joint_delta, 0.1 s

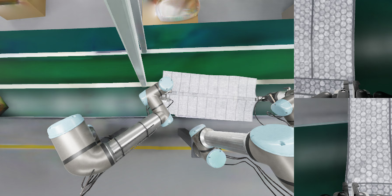R joints 29 -76 112 -127 -90 -56, 370 -780 81, 0 0 -100, 9 100 0, 9. L joints 31 -65 96 -121 -90 -54, 436 -71 82, 0 0 -100, 8 100 0, 9. Camera 306 2 985, 9 5 -99, -1 -100 -5

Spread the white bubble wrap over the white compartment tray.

R500505503494500499491 L500504504494500501492
